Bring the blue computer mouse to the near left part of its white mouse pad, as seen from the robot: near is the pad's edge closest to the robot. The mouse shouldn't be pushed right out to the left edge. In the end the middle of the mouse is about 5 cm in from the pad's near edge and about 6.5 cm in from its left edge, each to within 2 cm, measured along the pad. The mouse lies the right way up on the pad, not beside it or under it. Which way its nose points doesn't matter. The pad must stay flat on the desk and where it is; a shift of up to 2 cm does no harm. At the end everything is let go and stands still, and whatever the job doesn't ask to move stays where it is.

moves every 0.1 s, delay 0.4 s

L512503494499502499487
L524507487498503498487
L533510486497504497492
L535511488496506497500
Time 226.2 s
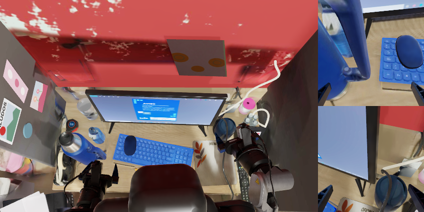C569 R567756322472558577594502533101e578743211 L436788293506558582599504490101e409722180

L530509492497506498500
L529510500497506499500
L532512506496507499500
L530509509497506499500
L523509518498503500500
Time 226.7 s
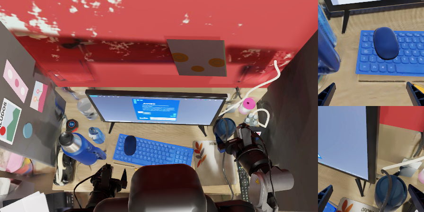C569 R567756322472558577594502533101e578743211 L449792289513561578599500483089e411724181

L518510524497501501500
L516508526
L510503516
L504503513498496501500
L502505514497493501500
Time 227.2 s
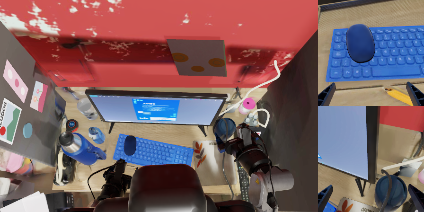C569 R567756322472558577594502533101e578743211 L461798294519565573597499475089e411734190

L504503516499494500500
L501503512499495501500
L500502510499495501500
L500502509500496500500
L500502506
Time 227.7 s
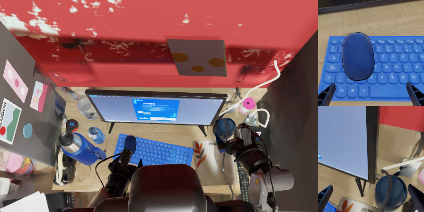C569 R567756322472558577594502533101e578743211 L464800302515568572598499481089e417743199

L499501505500497500500
L498501506499495500500
L498501506499494500500
L498501506500494501500
L499502505500495501500e502504509
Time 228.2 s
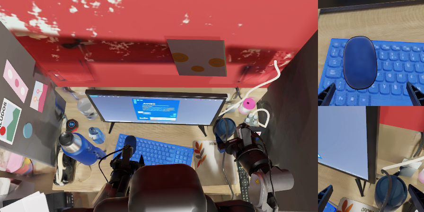C569 R567756322472558577594502533101e578743211 L464802306510569572599500487089e422746202

L500501502499497500500e496502509
hold
hold
hold
hold
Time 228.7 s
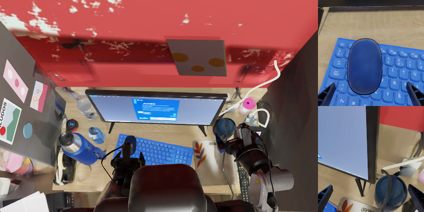C569 R567756322472558577594502533101e578743211 L463802309502570572600500497089e426748204

L499508510501500500493
L497515520501500500493
L495520524
L496520524
L497517517501498500500e494504521
L498513511e493502517
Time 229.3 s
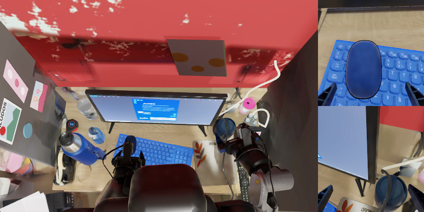C569 R567756322472558577594502533101e578743211 L463804311503570572600500496085e425749207

L500507505500501501460
L500502502500501500460
L499500500500500500460
L499501500500500500460
L500501500500500500460
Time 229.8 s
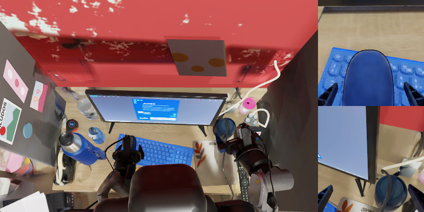C569 R567756322472558577594502533101e578743211 L462812319502569572600500498077e424751216

L499500500500500500460
L500490500
L501479500
L509469501500502500490
L514465500500504500490
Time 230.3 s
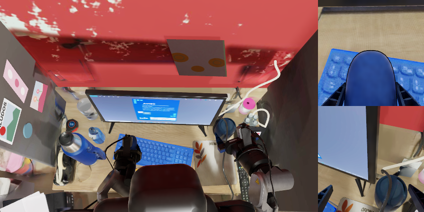C569 R567756322472558577594502533101e578743211 L462813320502569572600500497060e423751217

L511477502501503499490
L504492501
hold
Le496499503
Le496499503
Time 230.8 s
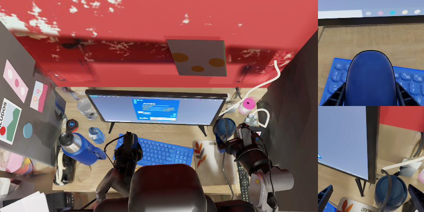C569 R567756322472558577594502533101e578743211 L465801319504570572600500495060e422751218

hold
hold
hold
L510500501500503499490e500501504
L538502501499510497490e504503514
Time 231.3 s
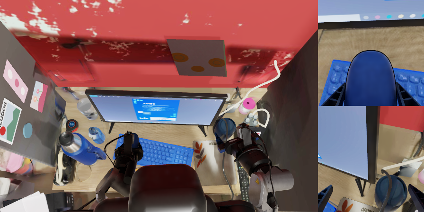C569 R567756322472558577594502533101e578743211 L465801319504569572600500494060e422751220

L573504497499520495490e510505527
L603502490499529493490e515506538
L619500478499536493490e520504546
L622498466501540494490e524500552
L614499453502542497490e526495554
L596503445503541500490e528491553
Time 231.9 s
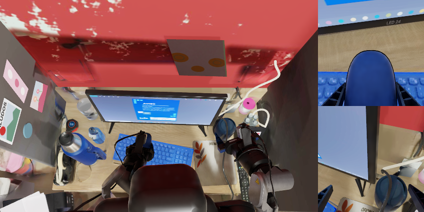C569 R567756322472558577594502533101e578743211 L486802319522569568596495474060e424752227

L575507445504538502490e529487549
L552512451505533505490e527484543
L533514462506526506490e523484535
L519513475505519505490e518486525
L508510487503511503490e511491515
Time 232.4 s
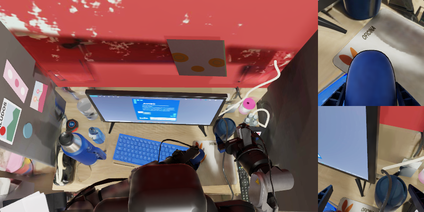C569 R567756322472558577594502533101e578743211 L542802299566566536555491417060e435750251

L502504496501504501490e504496506
L500502499
hold
hold
hold
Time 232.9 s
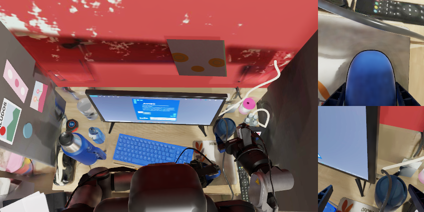C569 R567756322472558577594502533101e578743211 L555808285571569516522500403060e443744265

hold
L501502499
L502504499
L501505498
L501505498
L501505498e504497504
L501505499e504497505
L500506500501501501490
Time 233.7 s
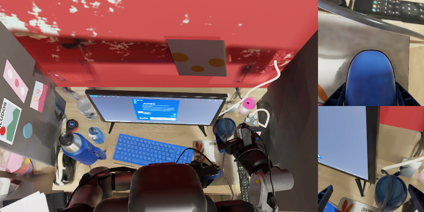C569 R567756322472558577594502533101e578743211 L556809285571569516522500403060e444744266

L501506500
L502504499
L501505499
L500505499
L500505499
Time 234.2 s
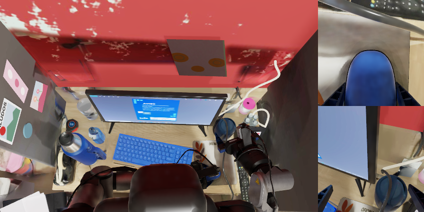C569 R567756322472558577594502533101e578743211 L556811284570569516522500402060e445744266

L500504499
L500504499
L499505500e502497504
L499505500e502497505
L500500500500500500490
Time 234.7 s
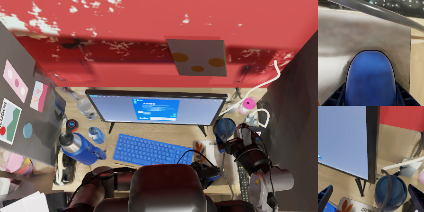C569 R567756322472558577594502533101e578743211 L557813284570569516522500402060e446744266

L500500500
hold
hold
L500501500500500500524
L500501500500500500524
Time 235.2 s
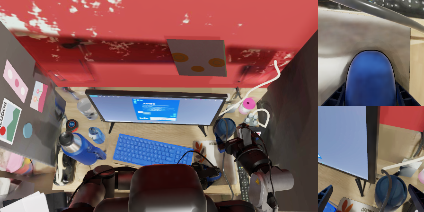C569 R567756322472558577594502533101e578743211 L557814284571569516522500402060e447743267

L499501500500500500520
hold
hold
hold
hold
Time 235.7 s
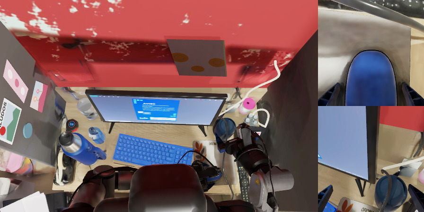C569 R567756322472558577594502533101e578743211 L557814284571569516522499402080e446743267

L494486500
L488472498
L482465499501500501500
L477466498
L473469498500500501500
L470472497500500502500
L482483499
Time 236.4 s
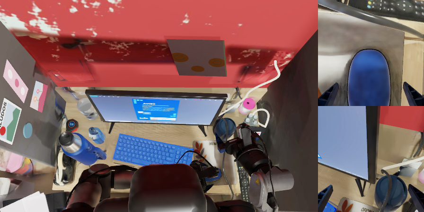C569 R567756322472558577594502533101e578743211 L554807282570569515522499402081e442742268

L495493501
L500499502
hold
hold
hold
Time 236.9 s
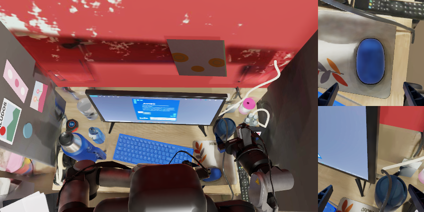C569 R567756322472558577594502533101e578743211 L543796280569571515522500402081e431739271

hold
hold
hold
hold
hold
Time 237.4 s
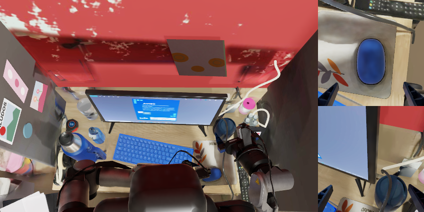C569 R567756322472558577594502533101e578743211 L543795280569571515522500402081e431739271

hold
hold
hold
hold
hold
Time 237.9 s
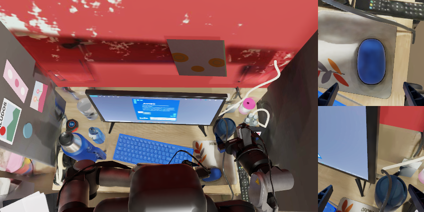C569 R567756322472558577594502533101e578743211 L543795280569571515522500402081e431739271

hold
hold
hold
hold
hold
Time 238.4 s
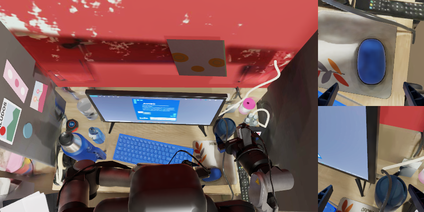C569 R567756322472558577594502533101e578743211 L543795280569571515522500402081e431739271

done
